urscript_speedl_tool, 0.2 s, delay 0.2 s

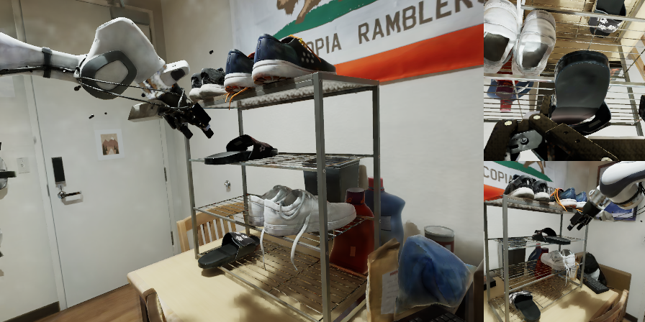R -119 15 787, 43 76 48, -74 -1 67, 88. Camera 524, -1 12 99, 100 7 0

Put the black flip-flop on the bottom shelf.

speedl(in_tool([0.034, -0.004, 0.139, -0.02, 0.16, -0.02]), a=5)
rq_move(0)
